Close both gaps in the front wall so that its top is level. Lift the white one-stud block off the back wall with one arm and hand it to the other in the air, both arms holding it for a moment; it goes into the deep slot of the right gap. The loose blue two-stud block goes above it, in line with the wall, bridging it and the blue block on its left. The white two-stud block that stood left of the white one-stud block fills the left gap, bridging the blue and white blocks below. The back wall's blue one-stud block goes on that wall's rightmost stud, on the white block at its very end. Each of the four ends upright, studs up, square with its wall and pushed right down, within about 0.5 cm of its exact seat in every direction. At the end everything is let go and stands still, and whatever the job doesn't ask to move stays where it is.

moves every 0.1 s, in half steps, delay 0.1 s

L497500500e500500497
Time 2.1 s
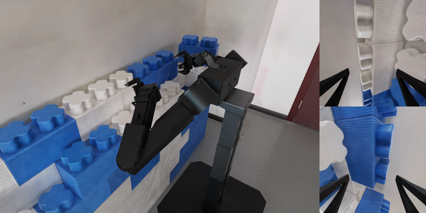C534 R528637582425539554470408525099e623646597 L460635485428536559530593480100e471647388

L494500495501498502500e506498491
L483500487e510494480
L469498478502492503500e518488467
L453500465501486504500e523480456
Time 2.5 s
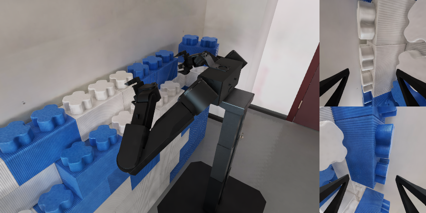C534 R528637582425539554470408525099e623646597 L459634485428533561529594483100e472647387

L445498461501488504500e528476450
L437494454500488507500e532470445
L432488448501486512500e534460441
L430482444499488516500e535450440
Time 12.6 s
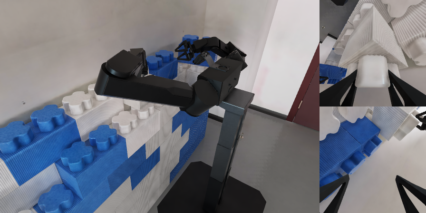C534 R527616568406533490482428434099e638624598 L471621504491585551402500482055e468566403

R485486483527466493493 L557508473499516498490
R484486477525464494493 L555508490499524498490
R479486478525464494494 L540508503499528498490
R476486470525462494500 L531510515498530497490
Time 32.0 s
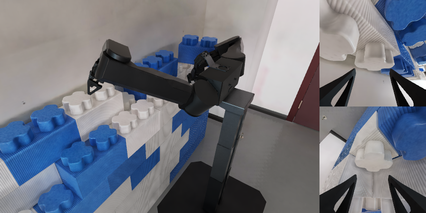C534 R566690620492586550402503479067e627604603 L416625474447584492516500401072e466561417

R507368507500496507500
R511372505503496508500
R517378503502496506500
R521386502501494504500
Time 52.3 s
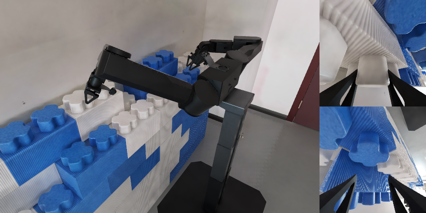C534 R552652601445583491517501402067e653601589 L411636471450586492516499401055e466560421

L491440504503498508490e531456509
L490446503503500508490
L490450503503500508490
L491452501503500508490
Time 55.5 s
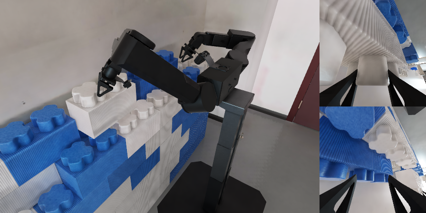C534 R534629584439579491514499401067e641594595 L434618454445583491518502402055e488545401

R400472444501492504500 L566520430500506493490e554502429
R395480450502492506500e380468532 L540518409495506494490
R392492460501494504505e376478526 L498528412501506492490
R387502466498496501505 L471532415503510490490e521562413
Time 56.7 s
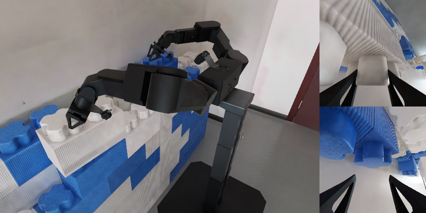C534 R483621566431572488517501402070e588581602 L418620404447585498504500400055e507556371

R489510495 L435510399
R489510495 L435516404504500495490
R491510494 L434518405504502495490
R491510494 L433518400502500496490
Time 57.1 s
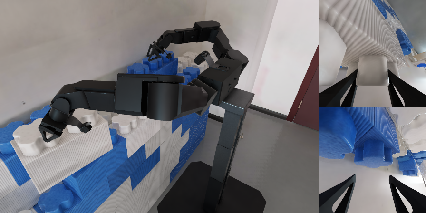C534 R483621566431572488517500401070e587581602 L405618385446584500499500400055e504560369

R494506495 L440522410
R494502499 L448524424502498496490
L459516450
L471516459
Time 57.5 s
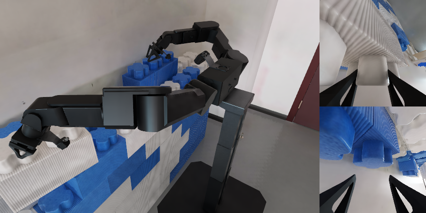C534 R482621565432572488517500401070e586581602 L394619369446584501498500400055e497566368

L485518483
L494520499
L500522510501504494490
L501524512501506494490
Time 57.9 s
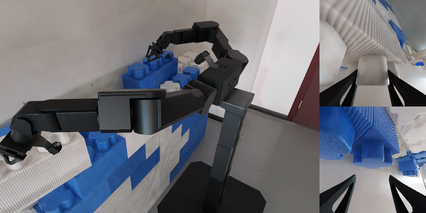C534 R482622565432572488517500402070e585581602 L391618364445584501500501400055e495569369

L503526510500504493490
L503526510500502493490
L500518510
L501510509
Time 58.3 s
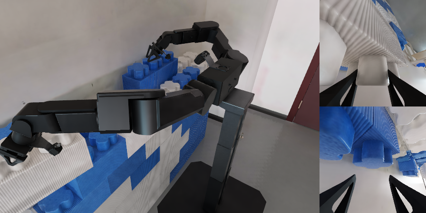C534 R482622565432572488517500402070e585581602 L391620364447585501499500400055e494569369

L502504506
L501504504
L501502502
L501502502
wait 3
L482502481502492499490
L465502461504482499490
L449504440506474501490
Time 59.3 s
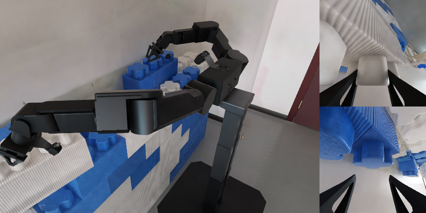C534 R482622565432572488517500402070e585581602 L389621364449586501500501400055e491570371

L448500431506472501490
L465492449502480503490
L476512456501486502490
L474530472506492501490
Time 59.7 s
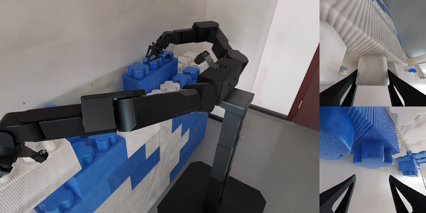C534 R482622565432572488517500402070e585581602 L381624356451587498513505401055e480575378

L481554470500492497490
L491550467502492499490
L495538479504496502490
L497536485
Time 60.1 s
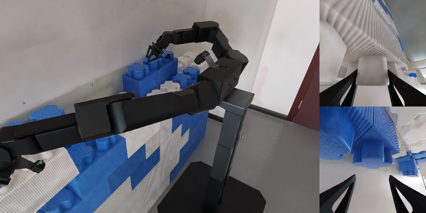C534 R482622565432572488517500402070e585581602 L378635353453588499515507401055e473581382

L494526485
L490520483
L491510477494496505490
L493500480490494507490
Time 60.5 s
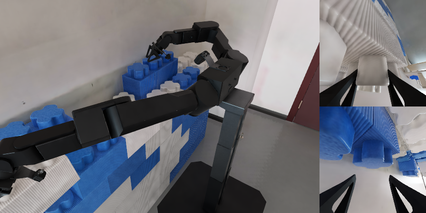C534 R482622565432572488517500402070e585581602 L377642351452588499515507401055e470585383

L499500506496500508490
L505512514495502504490
L510516517500502503490
L507510510e519496479
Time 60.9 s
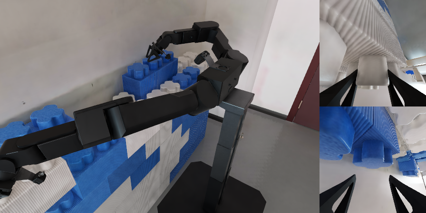C534 R482622565432572488517500402070e585581602 L377643350448585494517503401055e472584381

L507508510500500503490
L506508508
L503504518499502506490
L502506513496502505490
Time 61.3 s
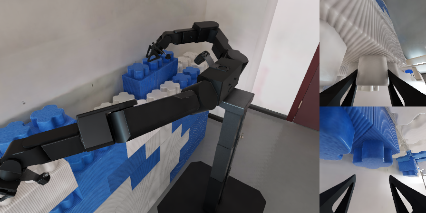C534 R482622565432572488517500402070e585581602 L378645351447585491517501401055e475584377

L503504510
L502500506
L500494503
L500494503
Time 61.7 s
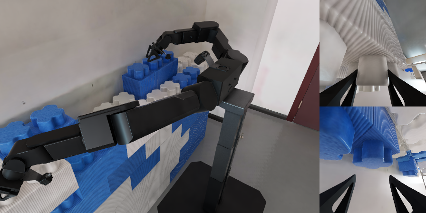C534 R482622565432572488517500402070e585581602 L379646353446584491517500401055e477584376

L498496501
L498496501
hold
hold
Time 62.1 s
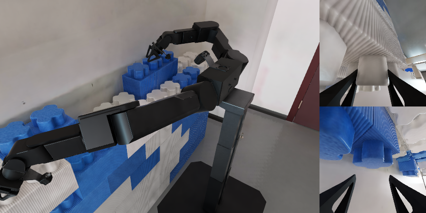C534 R482622565432572488517500402070e585581602 L379646353446584491517500401055e477584376

hold
hold
hold
L493518507
L488538514499500498490
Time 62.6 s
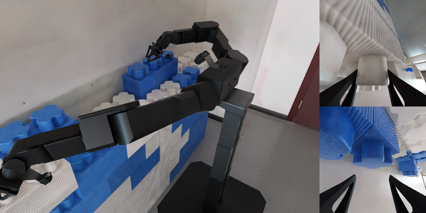C534 R482622565432572488517500402070e585581602 L378646353445583491517501401055e476584376

L487558517495500494490
L483550515495500494490
L477538516
L479542515
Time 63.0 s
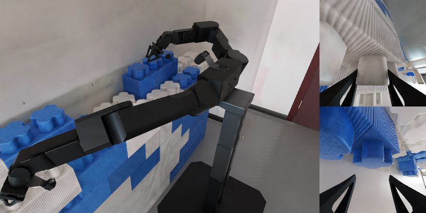C534 R482622565432572488517500402070e585581602 L377659355449585491517500401055e471588381

L489552508
L495550504
L497534502
L501536502
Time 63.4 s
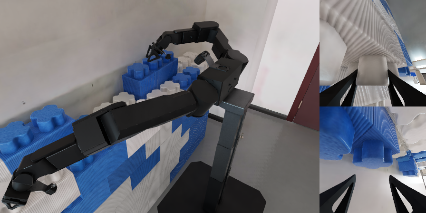C534 R482622565432572488517500402070e585581602 L375667357446584491517501401055e466593385

L501540502
L498532501
L496520501
L497516500
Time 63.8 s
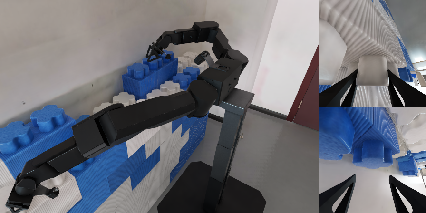C534 R482622565432572488517500402070e585581602 L375673357447585491517500401055e464596388

L497516500
L497516500
L496518501
L496518501
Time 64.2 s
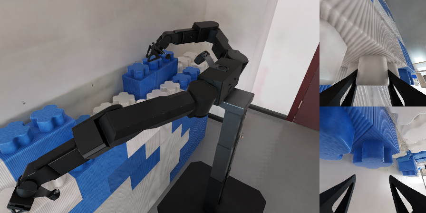C534 R482622565432572488517500402070e585581602 L375676357447585491517500401055e463598389

L496512501
L498510501
L500510503
L500508503
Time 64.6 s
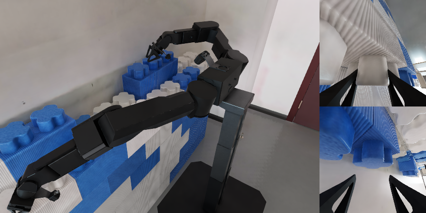C534 R482622565432572488517500402070e585581602 L375677357447585491517500401055e462599390

L500510503
L500510503
L501508502
L502508503
L502508503
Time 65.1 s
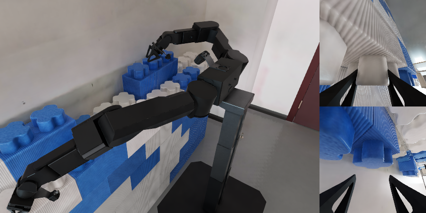C534 R482622565432572488517500402070e585581602 L375677357447585491517500401055e462600390

L501508502
L501506502497502500514
L503508500499502498513
L503506500499500498510
hold
